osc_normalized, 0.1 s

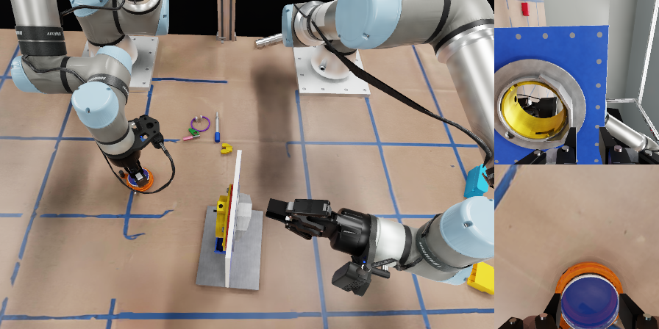R 449 -232 33, -2 2 -100, 82 57 0, 55. L 642 92 284, -31 -95 -1, -2 -1 100, 23. Camera 850 11 814, -49 6 -87, 2 100 6

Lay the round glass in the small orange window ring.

[0.001, -0.002, -0.005, 0.000, 0.000, 0.000, 0.66, 0.000, 0.000, 0.000, 0.000, 0.000, 0.000, 0.50]
